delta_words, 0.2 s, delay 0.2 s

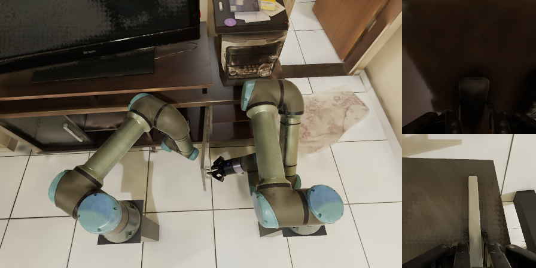R 23 1182 392, -75 66 5, -7 -1 -100, 17. L -170 1387 815, -3 82 57, -100 0 -7, 35. Camera 1408, -2 89 46, 100 2 0

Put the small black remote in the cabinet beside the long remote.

R close 17 L up 7 near 5 open 27
